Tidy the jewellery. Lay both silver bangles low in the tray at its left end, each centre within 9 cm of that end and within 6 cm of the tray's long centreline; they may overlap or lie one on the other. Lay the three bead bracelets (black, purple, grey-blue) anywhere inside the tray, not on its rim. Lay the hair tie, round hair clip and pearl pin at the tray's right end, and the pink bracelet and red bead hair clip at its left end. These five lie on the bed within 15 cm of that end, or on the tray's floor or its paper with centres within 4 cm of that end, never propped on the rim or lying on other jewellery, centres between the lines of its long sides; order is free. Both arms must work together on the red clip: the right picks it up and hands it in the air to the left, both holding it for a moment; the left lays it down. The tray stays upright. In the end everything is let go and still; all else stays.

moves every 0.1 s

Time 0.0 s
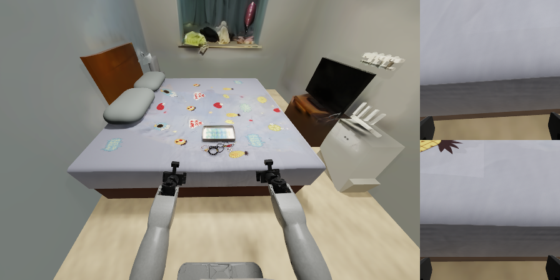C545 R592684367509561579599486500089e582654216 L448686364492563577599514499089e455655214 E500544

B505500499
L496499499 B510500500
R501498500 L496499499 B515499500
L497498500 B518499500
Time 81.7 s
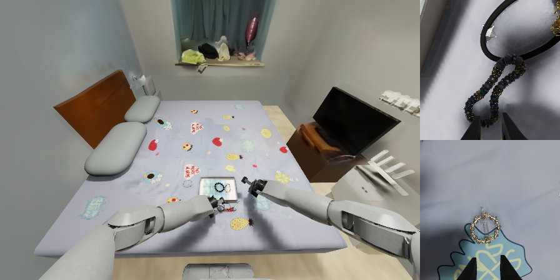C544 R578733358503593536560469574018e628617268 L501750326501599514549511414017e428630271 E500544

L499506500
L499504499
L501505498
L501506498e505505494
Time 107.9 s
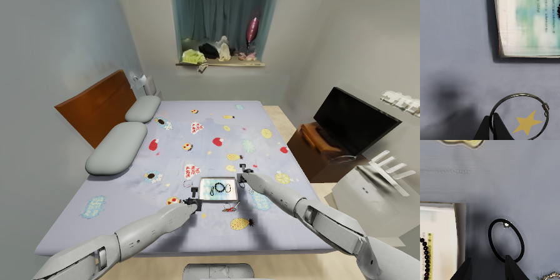C544 R560732377498593537600502499031e603631271 L475732330505593537600498494004e402630246 E500544

R491501484496513507512 L508498528502513505497
R489505477495515508500 L514492541504514504497
R487506474494515508500 L513490546504514505497
R487506475494515508500 L512491544504514506497
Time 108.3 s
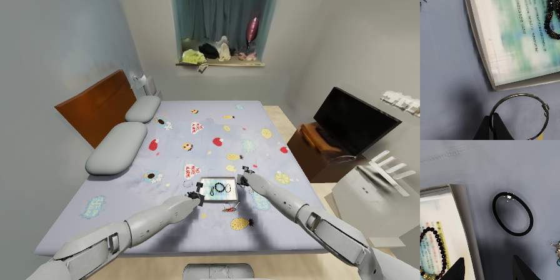C544 R559733370496595531597511476037e602635265 L479733342506592538596505474004e407630255 E500544

R486504478495516508500 L512492541504514506497e519496528
R484503479495516508500 L512493539503514506497e519495527
R483503478495516508500 L512495537502514506497
R484504478494516507500 L512493539503515506497
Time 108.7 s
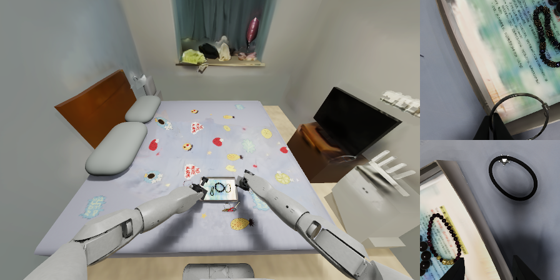C544 R555733363493597525586518453037e600639258 L483733354506592539588514454004e414628266 E500544

R485504477494516507500 L512490543504514506497
R485503478494516507500 L511490544504514506497
R485502478494516506500 L512491542504515506497
R486503478494517506500 L512493539504515507497
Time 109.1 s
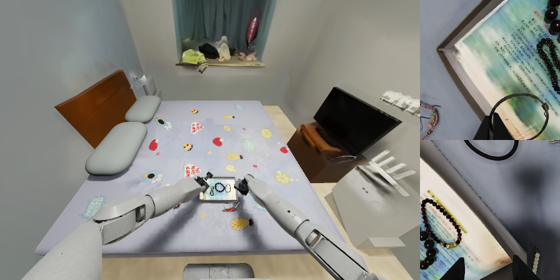C544 R552734355491598519570520432037e598642252 L486733367507591541574523437004e422624276 E500544

R484503479494517506500 L509502533504510505497
R485503478493516505500 L508509528503505502497
R485502478493516505500 L504520516
R487501481494517505500 L501527508e533514497
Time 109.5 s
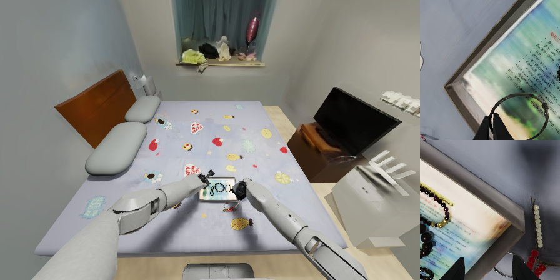C544 R544736345486598511550516415037e597644249 L487739376507590544568528432004e433624282 E500544

R494499485494516503500 L501525505e531514494
R500497489494517502500 L501525498
R499497489494517502500 L502517494498500500514
R495498488494517502500 L502506497499500500514
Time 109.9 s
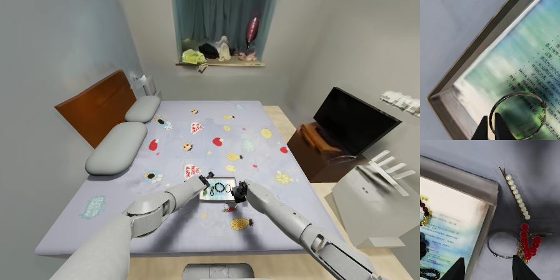C544 R543735340484599506526510404037e601642250 L488747376507590543568528432010e443627280 E500544

R493500486494517502500 L502499501500500500511
R491502482492517503500 L501497502
R485503474497510503500 L499488501499500501500
R480503470502502503500 L507481497497501500500
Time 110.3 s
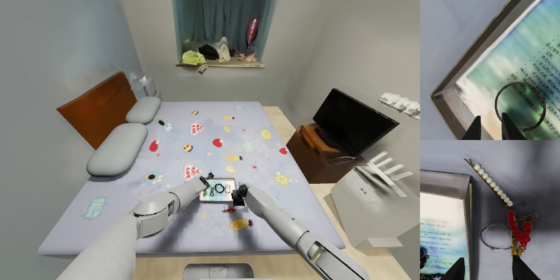C544 R541739336481598505507506400037e597645244 L490749377507590542567527431016e447628282 E500544

R485504475503499502500e487508468 L504485501
R495507484e481510474 L492486505499499501500
R495509490 L488483509
R489506493501499501500 L491481511499499501500
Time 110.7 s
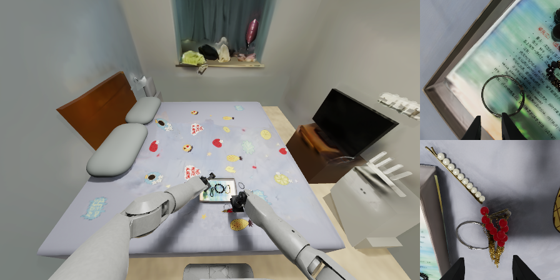C544 R539743330481598506507508401037e593648236 L490745375507592539567525430016e441627282 E500544

R493503498e485504490 L496484510
R498503498e484504489 L497488509e497498500
R495505495 L498490507e498499499
R493507493 L498494503499499500500
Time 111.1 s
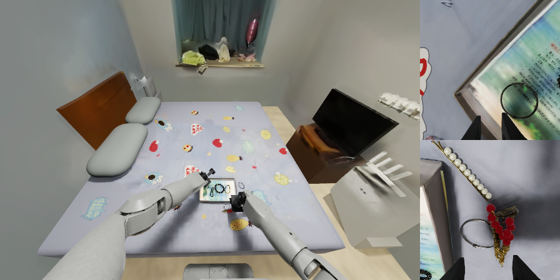C544 R539743331480598508507510401037e589650234 L490739379507592540567525430016e438625283 E500544

R496508496 L498498497
R498507499e487502497 L496495501
R498505499e486502495 L494495503499500500500
R494501498 L495499503
